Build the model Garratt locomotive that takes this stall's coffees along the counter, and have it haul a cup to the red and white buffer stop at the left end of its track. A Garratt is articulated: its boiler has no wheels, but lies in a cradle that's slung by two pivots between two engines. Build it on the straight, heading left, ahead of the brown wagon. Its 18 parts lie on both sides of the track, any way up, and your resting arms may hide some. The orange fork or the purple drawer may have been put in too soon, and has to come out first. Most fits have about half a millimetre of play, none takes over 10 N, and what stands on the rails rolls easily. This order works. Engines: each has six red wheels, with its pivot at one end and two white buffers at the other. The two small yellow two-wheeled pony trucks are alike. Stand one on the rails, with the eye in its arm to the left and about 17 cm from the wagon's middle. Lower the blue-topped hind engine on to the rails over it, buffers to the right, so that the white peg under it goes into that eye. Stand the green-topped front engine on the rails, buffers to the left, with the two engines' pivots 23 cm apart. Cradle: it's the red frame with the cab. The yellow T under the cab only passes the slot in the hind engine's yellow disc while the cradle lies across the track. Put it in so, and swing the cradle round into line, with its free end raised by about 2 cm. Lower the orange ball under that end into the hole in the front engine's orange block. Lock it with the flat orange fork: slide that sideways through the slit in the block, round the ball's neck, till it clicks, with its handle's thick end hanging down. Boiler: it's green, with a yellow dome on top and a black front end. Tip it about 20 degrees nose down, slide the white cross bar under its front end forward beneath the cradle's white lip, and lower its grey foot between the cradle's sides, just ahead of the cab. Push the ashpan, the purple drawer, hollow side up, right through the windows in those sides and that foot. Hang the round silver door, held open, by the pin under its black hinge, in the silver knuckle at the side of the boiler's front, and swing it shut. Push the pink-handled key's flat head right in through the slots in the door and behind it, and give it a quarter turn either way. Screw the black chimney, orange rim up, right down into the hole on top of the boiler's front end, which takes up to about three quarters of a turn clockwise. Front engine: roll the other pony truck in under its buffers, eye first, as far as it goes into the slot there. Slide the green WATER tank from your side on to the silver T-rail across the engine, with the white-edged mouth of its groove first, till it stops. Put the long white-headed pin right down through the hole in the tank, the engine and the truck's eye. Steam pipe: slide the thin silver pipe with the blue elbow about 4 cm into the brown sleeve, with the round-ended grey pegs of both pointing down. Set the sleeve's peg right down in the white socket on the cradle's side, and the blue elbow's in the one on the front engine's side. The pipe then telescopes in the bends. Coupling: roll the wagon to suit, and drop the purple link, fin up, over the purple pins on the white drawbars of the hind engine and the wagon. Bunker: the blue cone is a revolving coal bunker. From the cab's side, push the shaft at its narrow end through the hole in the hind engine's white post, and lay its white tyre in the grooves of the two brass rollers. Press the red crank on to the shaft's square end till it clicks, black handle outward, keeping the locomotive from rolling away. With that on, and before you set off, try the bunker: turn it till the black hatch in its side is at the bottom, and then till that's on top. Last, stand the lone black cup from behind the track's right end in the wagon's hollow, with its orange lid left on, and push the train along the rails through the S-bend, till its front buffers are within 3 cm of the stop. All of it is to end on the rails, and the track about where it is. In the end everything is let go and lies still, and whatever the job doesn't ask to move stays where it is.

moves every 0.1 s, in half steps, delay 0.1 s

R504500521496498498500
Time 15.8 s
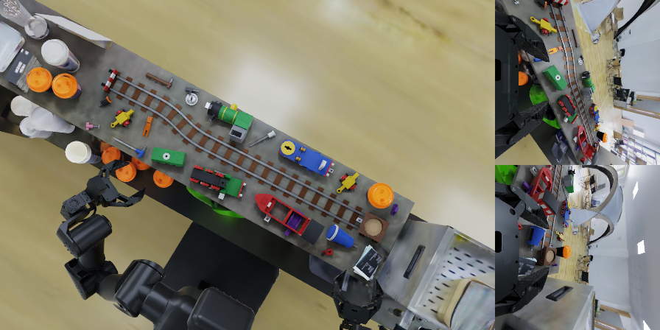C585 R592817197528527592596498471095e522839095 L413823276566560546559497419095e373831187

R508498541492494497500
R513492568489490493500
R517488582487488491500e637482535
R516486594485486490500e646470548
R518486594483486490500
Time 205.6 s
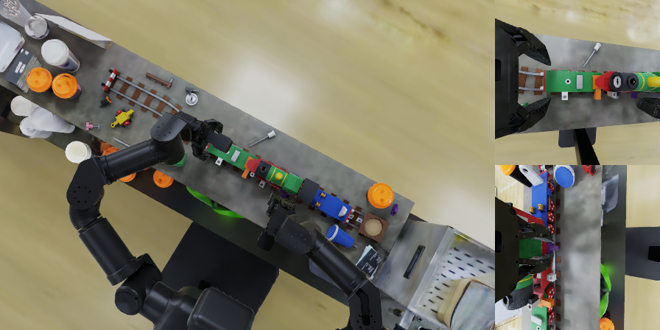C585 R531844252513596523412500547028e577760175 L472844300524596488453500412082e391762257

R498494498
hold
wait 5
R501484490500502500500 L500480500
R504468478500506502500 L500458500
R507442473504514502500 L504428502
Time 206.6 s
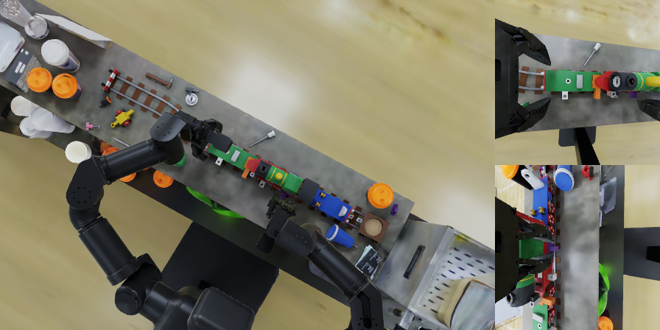C585 R531842250512597522412500548028e578758173 L471841299523596487453500412082e390761257

R509426469504518504500 L504408502
R506412481505528507500 L499386506500500498500
R510404497507540509500 L497374510500498496500
R514420498509542509500e511490477 L469394525499490492500
R523436494509544509500e513496475 L442418532497486488500
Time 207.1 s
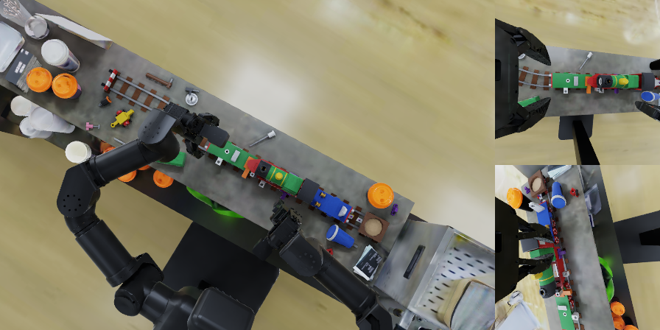C585 R533823245513597522427494568028e581752165 L470817300525596486454499411082e388755255

R530462485507546511500 L407460544492478483493
R540472484507550511500 L390486551490474481493
R548484479509552511500 L380500554488472481490
R550492479509552511500 L382500552486474480493
R553498477507552513500 L382498552486472480492
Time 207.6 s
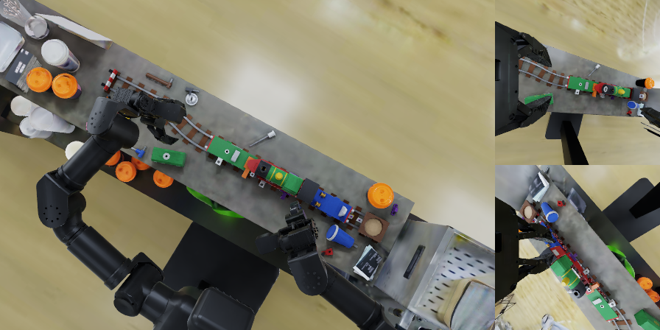C585 R543815241514596523465483592028e585752158 L446809310541590484471497404074e376761248

R553498477509552513500 L382502554488472483495
R555500478509554513500 L380504552491468491492
R553502477507554513500 L380504552494466499494
R553502477507552513500 L382502552498460516490
R553502477507552511500 L382500552503456530492
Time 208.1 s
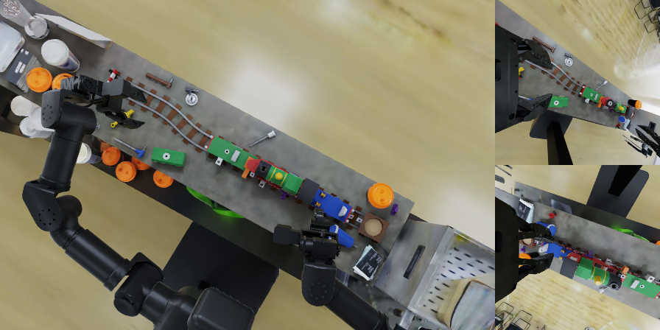C585 R557814235514596522515476596028e588753152 L415810323550586491498491400064e372765245

R553502477507552511500 L388496550506456535488
R552502479509552513500 L388494550506458535491
R546500483507546511500 L386496550506456535488
R540502484505540509500 L386498550506456537492
R529502489505530507500 L388512548504456537489
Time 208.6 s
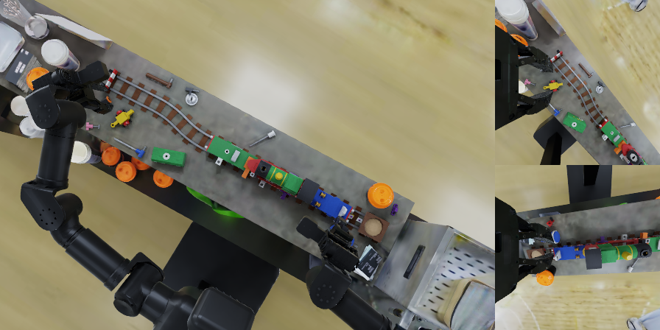C585 R571814229515596522559474576028e589755149 L382810337518598511542503409047e375762247

R523502492503522506500 L388526546504458537492
R514496498502512502500 L429570525502474522494
R510486505504506498500e492468497 L473608507499490510500
R504494504 L492622495
R504496504 L497616494
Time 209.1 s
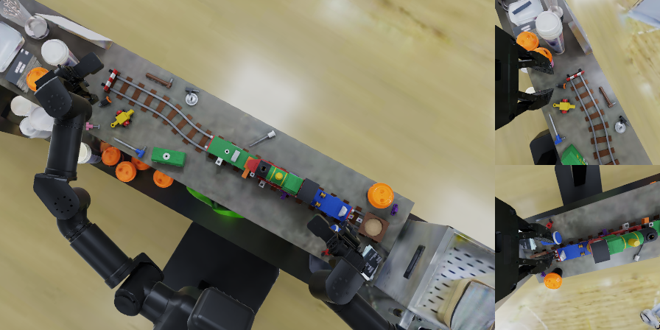C585 R573815228514597522567475570028e588752147 L368824344499599516557514419039e380763252

L499604494
L499594494
L498574496
Re494482499 L496558496
Re494482499 L498530498
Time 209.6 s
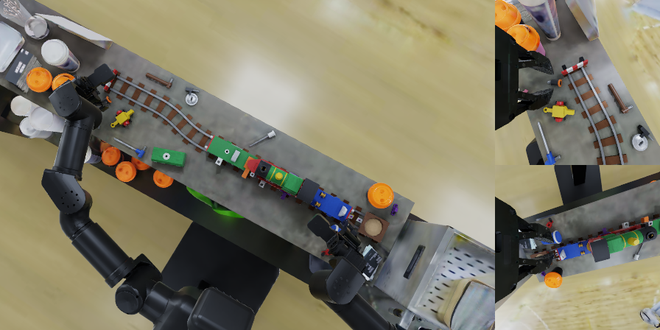C585 R573815228514597522567475570028e588751147 L367846344499599515558513419039e379769252

R504492500 L502512500
hold
hold
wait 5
L500506500
L500512502500502500500
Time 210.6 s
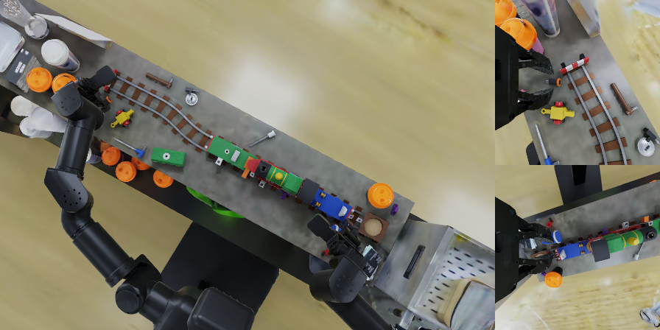C585 R574814228514596522567474569028e588749146 L368849344499599515557513419039e380771253

L498514502498504502500
L498512500
L498512498500502502500
L498512500500504502500
L498512498
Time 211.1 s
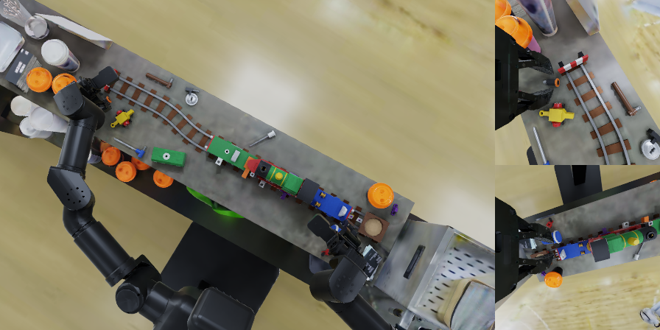C585 R574814228514596522567474569028e588749146 L368852344498599515555514418039e381771253

L496510498
L498510498
L498508500500502502500
L498506500
L498506500
